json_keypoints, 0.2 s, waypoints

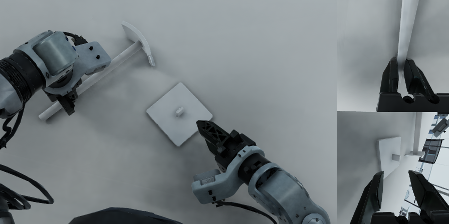R 277 -18 55, 46 71 -54, 30 45 84, 39. L 281 242 15, -7 4 -100, -59 -80 1, 10. Camera 116 4 691, 27 8 -96, 27 -96 0
{"right": {"points": [222.1, -102.5, 120.3, 267.8, -31.1, 30.3, 285.9, -4.5, 80.1]}, "left": {"points": [289.0, 236.8, 134.6, 271.7, 229.8, 15.1, 289.4, 253.8, 14.9]}}

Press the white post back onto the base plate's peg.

{"right": {"points": [222.1, -102.4, 120.1, 267.7, -31.2, 29.9, 286.0, -4.2, 80.4]}, "left": {"points": [288.8, 236.8, 134.6, 274.6, 233.8, 15.1, 286.4, 249.9, 14.9]}}
